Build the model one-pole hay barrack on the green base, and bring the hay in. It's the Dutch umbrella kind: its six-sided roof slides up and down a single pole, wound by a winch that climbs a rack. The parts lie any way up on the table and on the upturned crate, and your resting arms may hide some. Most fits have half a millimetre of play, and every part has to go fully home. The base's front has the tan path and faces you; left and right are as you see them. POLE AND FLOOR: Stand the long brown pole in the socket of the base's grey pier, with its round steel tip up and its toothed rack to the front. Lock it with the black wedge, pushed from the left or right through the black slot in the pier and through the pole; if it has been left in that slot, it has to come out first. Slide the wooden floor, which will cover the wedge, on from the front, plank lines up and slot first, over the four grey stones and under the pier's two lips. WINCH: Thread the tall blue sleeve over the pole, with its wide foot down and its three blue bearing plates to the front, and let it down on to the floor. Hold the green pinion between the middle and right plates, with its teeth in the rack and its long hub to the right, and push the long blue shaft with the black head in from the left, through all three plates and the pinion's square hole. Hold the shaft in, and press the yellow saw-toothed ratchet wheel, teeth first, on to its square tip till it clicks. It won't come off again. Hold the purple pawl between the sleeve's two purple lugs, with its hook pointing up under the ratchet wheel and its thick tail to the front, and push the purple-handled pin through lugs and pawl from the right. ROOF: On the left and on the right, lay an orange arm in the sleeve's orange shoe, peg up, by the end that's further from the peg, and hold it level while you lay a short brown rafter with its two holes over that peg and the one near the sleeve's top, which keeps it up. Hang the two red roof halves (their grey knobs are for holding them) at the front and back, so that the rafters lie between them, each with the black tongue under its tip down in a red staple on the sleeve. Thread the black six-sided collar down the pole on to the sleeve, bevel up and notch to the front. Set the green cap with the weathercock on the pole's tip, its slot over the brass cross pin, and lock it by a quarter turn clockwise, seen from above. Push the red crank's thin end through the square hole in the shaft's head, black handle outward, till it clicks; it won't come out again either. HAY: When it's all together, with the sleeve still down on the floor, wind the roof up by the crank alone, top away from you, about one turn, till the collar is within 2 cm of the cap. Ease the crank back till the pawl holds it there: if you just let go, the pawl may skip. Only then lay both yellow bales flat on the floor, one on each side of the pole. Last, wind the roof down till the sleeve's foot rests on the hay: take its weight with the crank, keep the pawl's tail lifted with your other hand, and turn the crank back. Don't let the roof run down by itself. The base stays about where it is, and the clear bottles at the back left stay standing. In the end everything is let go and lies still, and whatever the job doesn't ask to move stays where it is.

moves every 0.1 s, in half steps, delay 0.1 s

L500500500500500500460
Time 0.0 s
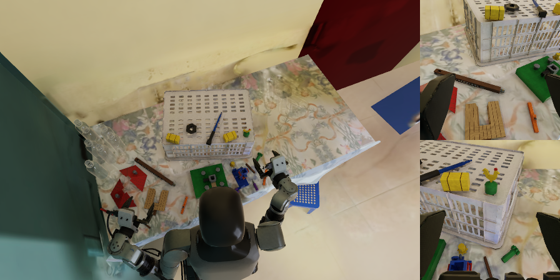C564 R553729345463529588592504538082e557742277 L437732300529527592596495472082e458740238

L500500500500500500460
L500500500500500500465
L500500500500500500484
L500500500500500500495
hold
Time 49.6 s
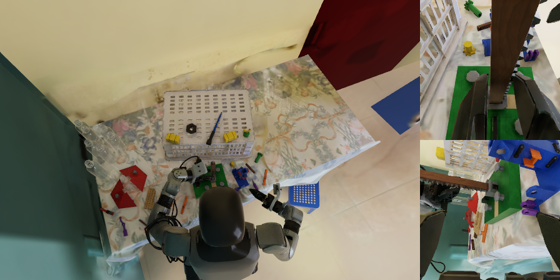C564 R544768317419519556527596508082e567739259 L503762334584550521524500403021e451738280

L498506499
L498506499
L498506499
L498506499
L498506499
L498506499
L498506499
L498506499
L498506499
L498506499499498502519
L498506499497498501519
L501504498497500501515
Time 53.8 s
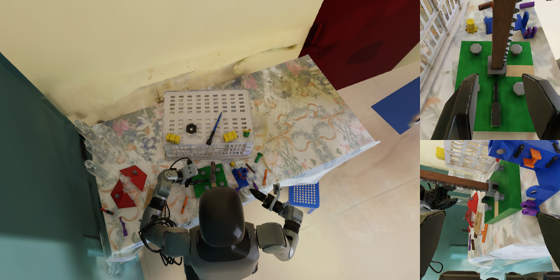C564 R544768317419519556527596508082e567739259 L486767331574565518524500403039e445735277

L431556481486504533500e492494498
L474524490494502513500
L491510495
L496506499
L496504499
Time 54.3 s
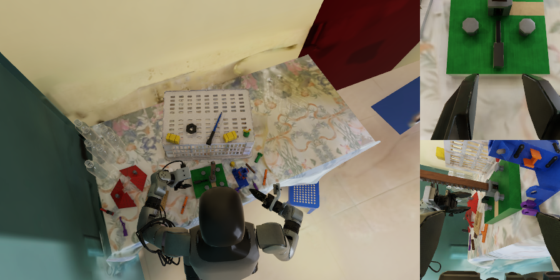C564 R544768317419519556527596508082e567739259 L478774329564576513523497403039e443733276

L496504499
L496504499
L496504499
L496504499
L498504499
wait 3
L513520504e511508505
L541554511e531522514
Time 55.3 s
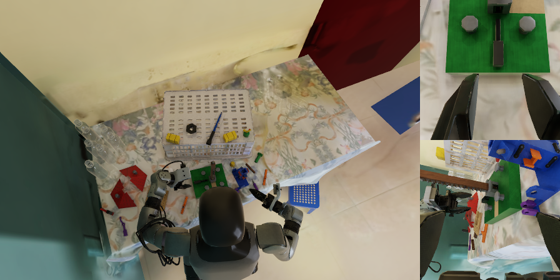C564 R544768317419519556527596508082e567739259 L478775329564576513523497403039e444734277

L551564510e538526518
L532542506e524514512
L508518502
hold
hold
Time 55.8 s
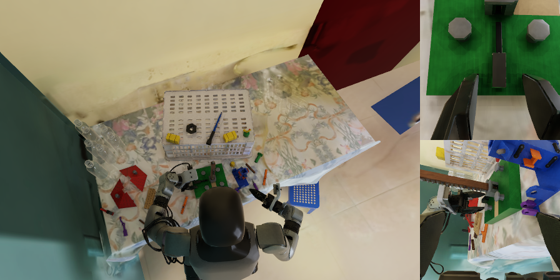C564 R544768317419519556527596508082e567739259 L484783330564576512523496403039e449737279

L503498503
L503498503
hold
hold
hold
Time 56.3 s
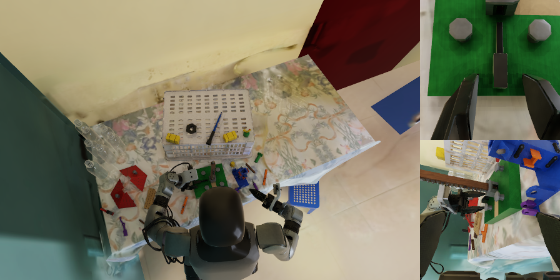C564 R544768317419519556527596508082e567739259 L484783330564576512523497403039e449737279

L502498501502500501461
L500498500502500501461
L501498498502502501476
L501500498499500502490
L499500497499500502490
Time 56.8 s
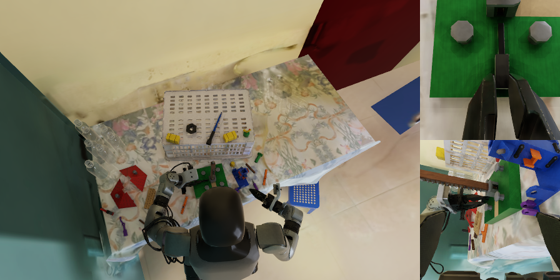C564 R544768317419519556527596508082e567739259 L484783330564576513522498403011e449737279

L499502497500500500490
hold
hold
hold
hold
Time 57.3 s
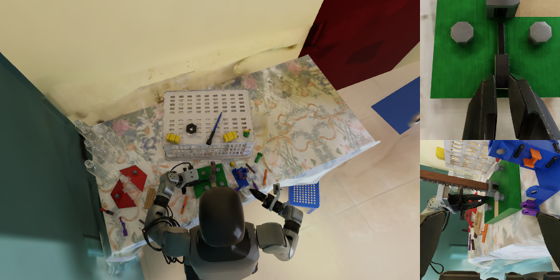C564 R544768317419519556527596508082e567739259 L484783330563576513522498402011e449737279

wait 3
L502498501497498495490e501500503
L508498502496498486490e507502504
L511496504496496480490e508504507
L511496505498498487490e507502504
L507496504498498493490
L506496502
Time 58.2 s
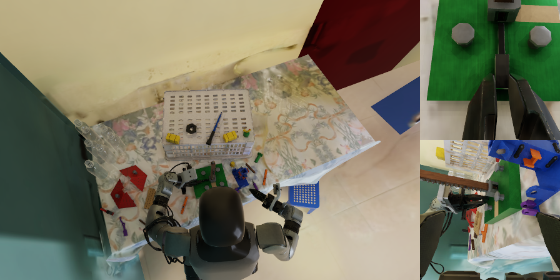C564 R544768317419519556527596508082e567739259 L485783331569572513524495403011e449737279

L504496501
L506496502
L506496502
L504496501
L506496502
L506496502
L504496501
L506496502
L506496502
L504496501
L504496501
L506496502
L506496502
L506496502
L506496502
L504496501
L504496501
L504496501
L504496501
L504496501
L504496501
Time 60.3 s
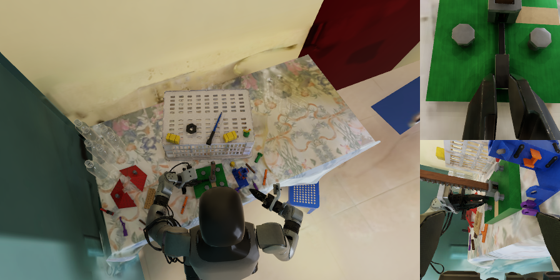C564 R544768317419519556527596508082e567739259 L485783331569571513525494403011e450737279

L504496501
L503496503
L501498503
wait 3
L502498501503500497490e500500500
L502496501504500493490e499502496
L500496500504500493490e500502494
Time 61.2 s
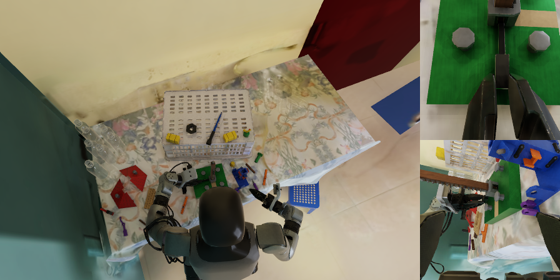C564 R544768317419519556527596508082e567739259 L486782331571569513523495403011e450737279

Le499502496
hold
L499504497
L499504497
L499502497
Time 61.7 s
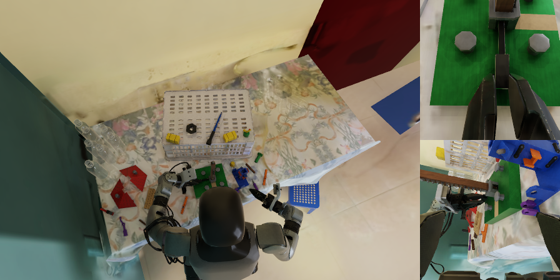C564 R544768317419519556527596508082e567739259 L486782331572568514524495403012e450738279

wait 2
L501504498e501502498
L501506498504500501490e501502496
L501508498e499502496
L498506499e499502496
L498504499
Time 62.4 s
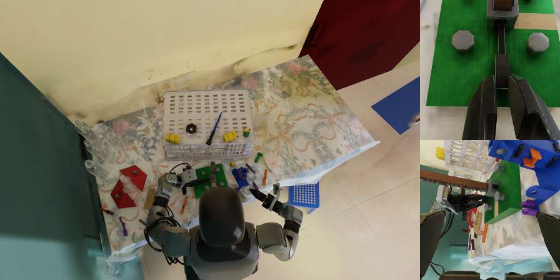C564 R544768317419519556527596508082e567739259 L486782331572567515524497403011e450738278

L497504497
L496504499
L498504499
L498504499
L498504499
L498504499
L498504499
L498504499
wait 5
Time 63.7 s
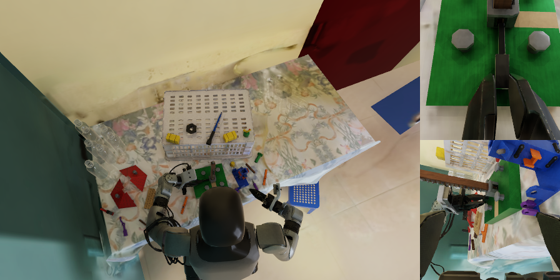C564 R544768317419519556527596508082e567739259 L486783331572568515524497403012e450738278

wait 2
L500500500501500503490
hold
L500500500501500504490
hold
L499500497498502506490
hold
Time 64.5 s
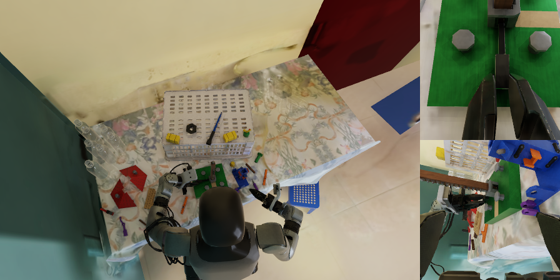C564 R544768317419519556527596508082e567739259 L486783331570569515524498403012e450738278

L498498499500500506490
hold
hold
L498500499501500504490
hold
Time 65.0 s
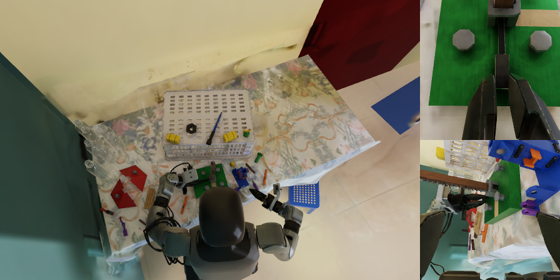C564 R544768317419519556527596508082e567739259 L486783331568571516524498403012e450738278

hold
hold
hold
hold
hold
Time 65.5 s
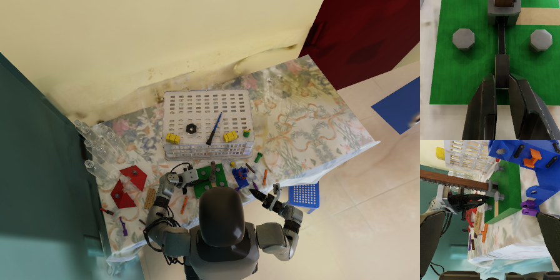C564 R544768317419519556527596508082e567739259 L486783331567572516524499403012e449738278

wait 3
L502500501
L502500501498502499490
hold
hold
L503500503501500496490
L507498504
L509498505
L508498502
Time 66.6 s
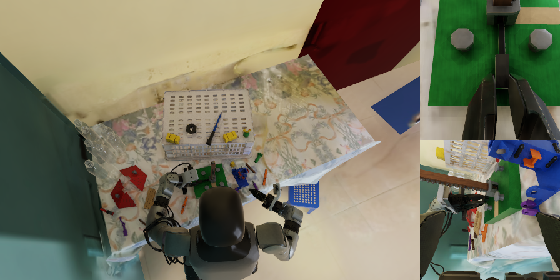C564 R544768317419519556527596508082e567739259 L487783331568572515523499403012e450738278

L510498503
L511498505
L510498503
L510498503
L511498504
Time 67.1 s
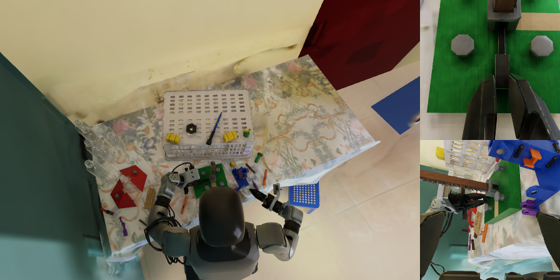C564 R544768317419519556527596508082e567739259 L488783331568571515524498403012e450738279

L510498503
L508498502
L504498501
L504498501
L504498501
L504498501
L504498501
L504498501
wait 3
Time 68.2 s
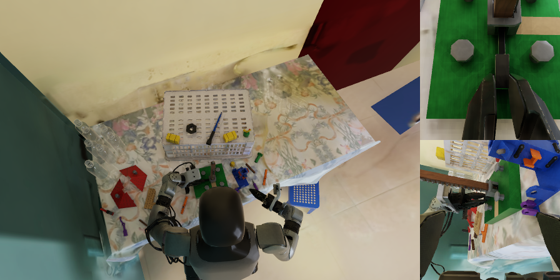C564 R544768317419519556527596508082e567739259 L489783332568571515524498403012e451738279

hold
L500500500499502504490
L500500500500502506490
L502498501500502508490
L500498500500500508490
L498500499500500508490
L498500499501500509490
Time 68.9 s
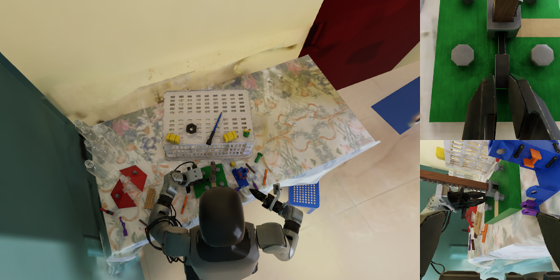C564 R544768317419519556527596508082e567739259 L490782332565574515523500403012e451738280

L498500499500502508490
L498500499500502508490
L498500499500500508490
L498500499500500508490
L499500497500500508490
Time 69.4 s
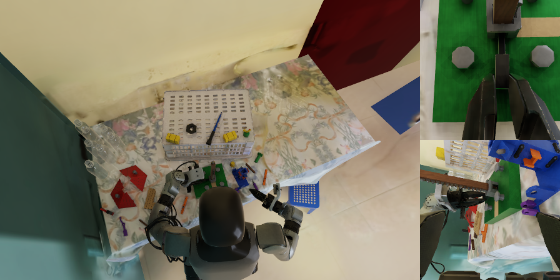C564 R544768317419519556527596508082e567739259 L490782332561578515522501402012e451738281

L499500497500502508490
L499502497500502508490
L499502497500502508490
L497502497500500508490
L497502497499500510490
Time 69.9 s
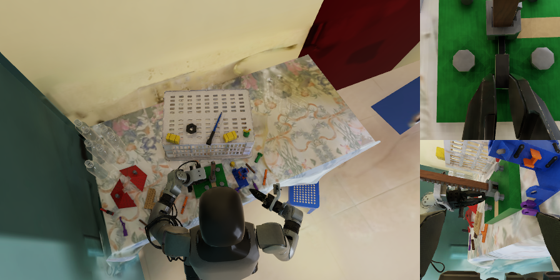C564 R544768317419519556527596508082e567739259 L490781332557581515521503402012e451737281

L497502497499500510490
L497502497499500510490
L497504497500500508490
L497504497500502508490
L497504497497502510490
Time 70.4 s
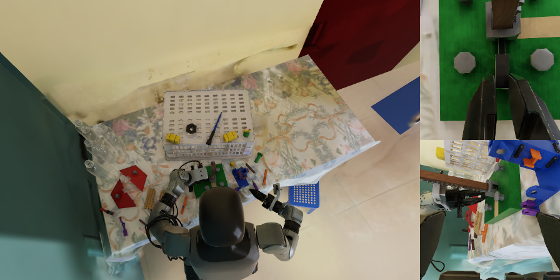C564 R544768317419519556527596508082e567739259 L491781332553584515519505402012e451737282

L497504495497500510490
L503504497498500508490
L509504499
L509506499
L513506498
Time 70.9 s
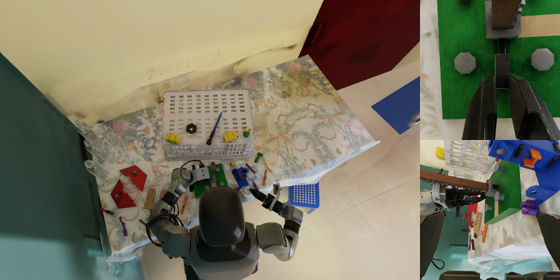C564 R544768317419519556527596508082e567739259 L491781332548586514519505402011e452737284

L515504500
L517504499
L519502500
L520502502
L522500503
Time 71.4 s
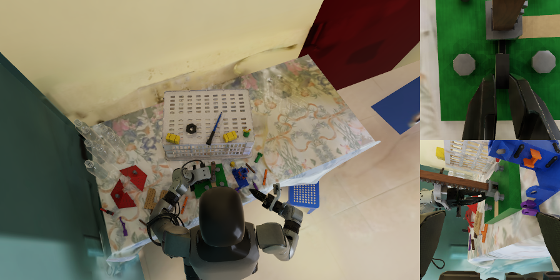C564 R544768317419519556527596508082e567739259 L491781333547587513520504402012e453737284

L525498501
L527498502
L527496502504504495490
L529496503504504495490
L532494504504504495490
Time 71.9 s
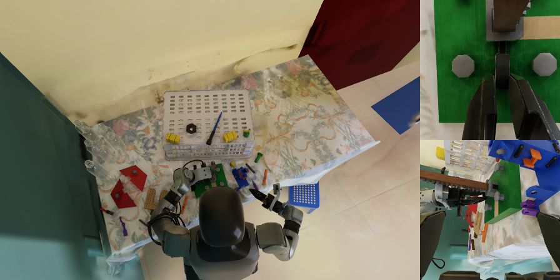C564 R544768317419519556527596508082e567739259 L492782332545588513521503402012e454737285

L536494505504506493490
L538492506506506494490
L536490507506508494490
L532490506506508494490
L530490505506508494490
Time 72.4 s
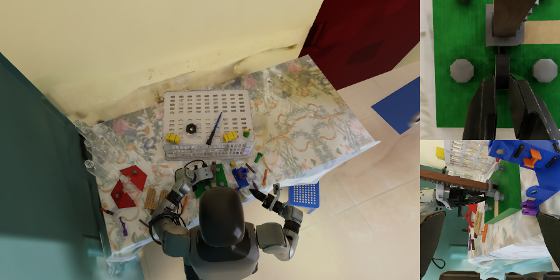C564 R544768317419519556527596508082e567739259 L493782333545588513522503403011e455737285

L530490505506506494490
L530490505506506494490
L530490505506508494490
L530490505506508494490
L530490505506506494490
L530490505506506494490
L530490505506506494490
L530490505506508494490
L530490505506508494490
L530490505506506494490
L530490505506506494490
L528488504505506491490
L526490504503506490490
L525490501501504490490
L523490501500504487490
L521490500498502487490
L518488502498502487490
L518488502497502489490
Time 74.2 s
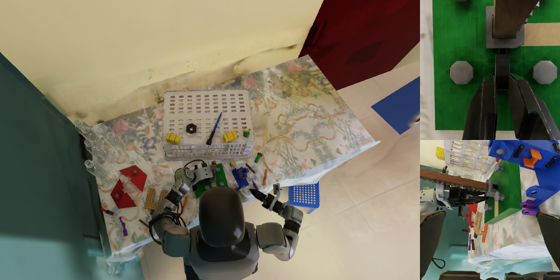C564 R544768317419519556527596508082e567739259 L493783333547587512523501403011e455737285

L518488502497502489490
L522488503499502491490
L526488504500504492490
L527488506502504492490
L527488506502504492490
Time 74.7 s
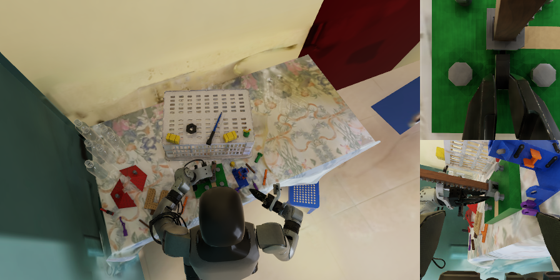C564 R544768317419519556527596508082e567739259 L494783333549587511524499403011e455737286

L527486502502504492490
L528484498502504492490
L527488500502504492490
L529490503504506493490
L528492504504508493490
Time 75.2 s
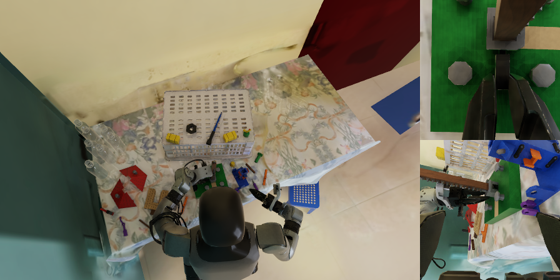C564 R544768317419519556527596508082e567739259 L494783333548587511526498403011e456737286

L527492506504508493490
L527490506502506492490
L525488508502506492490
L525486508502504492490
L524484505504504493490
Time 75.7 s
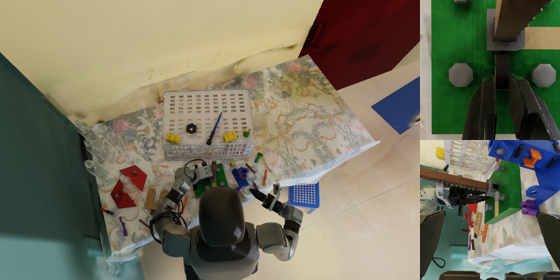C564 R544768317419519556527596508082e567739259 L494783333549587510524497403011e456737286

L524482503504504493490
L525482501504504493490
L527486502504506493490
L526488504504506493490
L526488504506508494490
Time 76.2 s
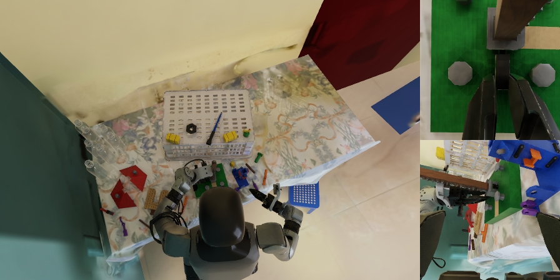C564 R544768317419519556527596508082e567739259 L494783333548587510526497403011e456737286

L526488504504508493490
L526488504504508493490
L526488504504508493490
L526488504504506493490
L526488504504506493490
L526488504504506493490
L526488504504506493490
L526488504504506493490
L526488504504506493490
L526488504504506493490
L526488504504506493490
L526488504504506493490
L524488503507506492490
L522488503509506492490
L522490503511506491490
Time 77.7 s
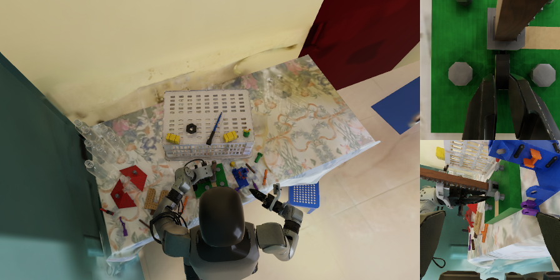C564 R544768317419519556527596508082e567739259 L494783333549587511525498403011e456737286

L520490502511506493490
L516490503511506493490
L514490502511506493490
L516490503510504495490
L520490504508504494490
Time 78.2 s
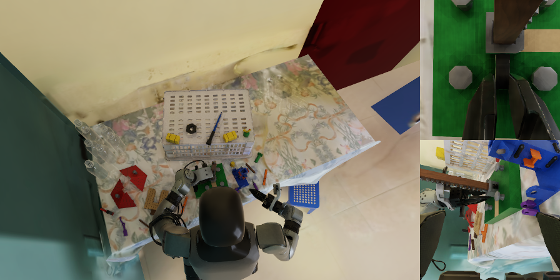C564 R544768317419519556527596508082e567739259 L495783333550585516524503403011e455738284

L524490505506504495490
L525490506504504495490
L530490505504504495490
L530490505504504495490
L529488503504506495490
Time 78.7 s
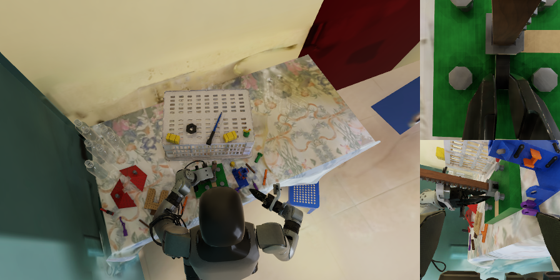C564 R544768317419519556527596508082e567739259 L495783333550585516525503403011e455738284

L527488500504506495490
L527490500504506493490
L527492502504506493490
L526494504504506493490
L525496506504506493490
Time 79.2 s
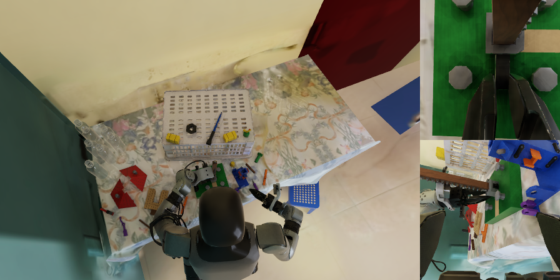C564 R544768317419519556527596508082e567739259 L495783333549585516525504403011e456738284

L525494508504506495490
L523492507504506495490
L523488507504504495490
L521486507506504495490
L522484503506504495490
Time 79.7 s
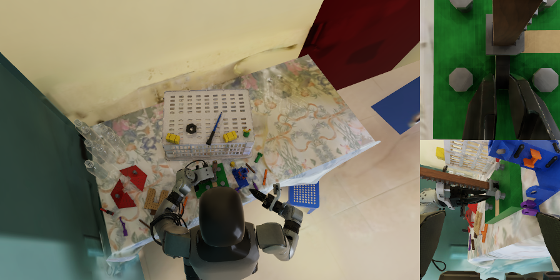C564 R544768317419519556527596508082e567739259 L496783333550585515524503403011e456738284

L523484501506504495490
L524488503506504495490
L524490503506506494490
L524490503506508494490
L524490503506508494490
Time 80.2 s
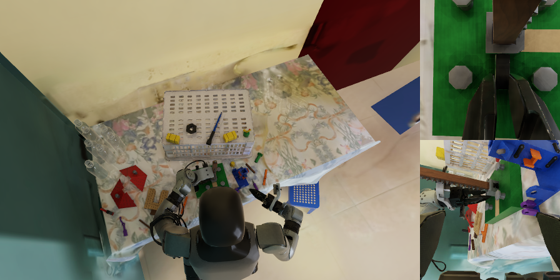C564 R544768317419519556527596508082e567739259 L495783333549586516526503403011e456738284

L524490503504506493490
L524490503504506493490
L524490503504506493490
L524490503504506493490
L524490503504506493490
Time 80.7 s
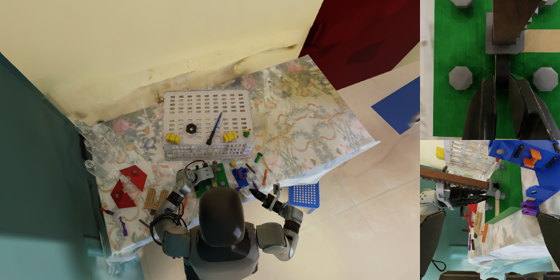C564 R544768317419519556527596508082e567739259 L496783333550585516525504403011e456738284

L524490503504506495490
L524490503504506495490
L524490503504506495490
L524490503504506495490
L522490503504504495490
L524490503504504493490
L520492502504504495514
L516492501503504497507
L514494502
L510496501501502498500
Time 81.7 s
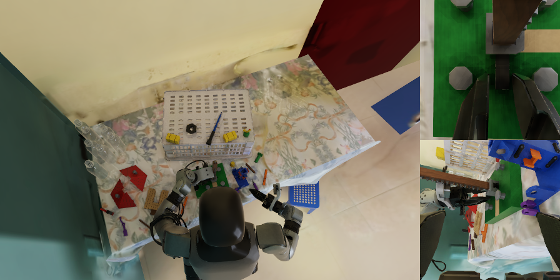C564 R544768317419519556527596508082e567739259 L496783333549585516525503403018e456738284

L508496500
L508496500
L510496501
L510496501
L510496501
L510496501
L510496501
L510496501
L510496501
L510496501
L510496501
L510496501
L510496501
L510496501
L504496499
L501496498
L499496497
L499496497
L495498496
L489500495
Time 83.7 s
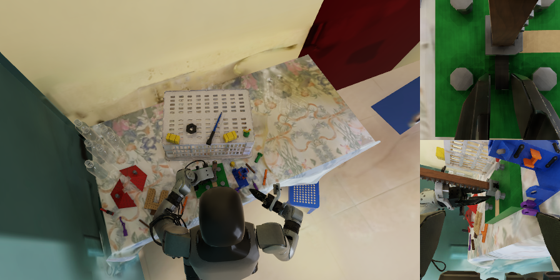C564 R544768317419519556527596508082e567739259 L495782333550585516523505403018e455738284

L487500496498498499500
L489500496
L489500496
L489500495
L489500495
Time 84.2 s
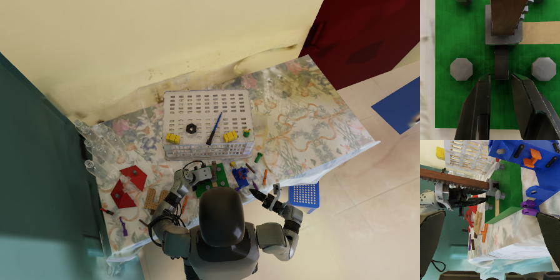C564 R544768317419519556527596508082e567739259 L493782333550585516524504403018e454738283

L489500495498498499500
L490500497
L494500498498498499482
L494500498498498499482
L494500498498498499495
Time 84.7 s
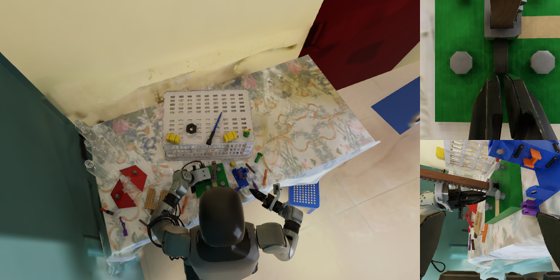C564 R544768317419519556527596508082e567739259 L492782332550585516524504403000e453738282

L496500499
hold
hold
hold
hold
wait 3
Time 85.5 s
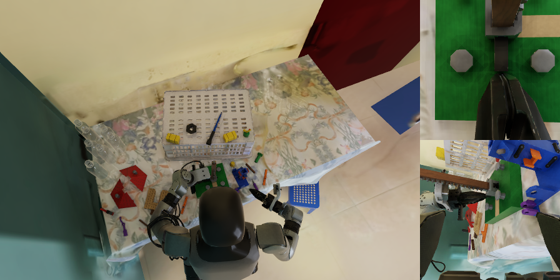C564 R544768317419519556527596508082e567739259 L492782332550585516524504403000e453738282

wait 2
L502502501501500498500
L504502501501500496500
L508502502
L508502502502500494500
L510502503
L510502503
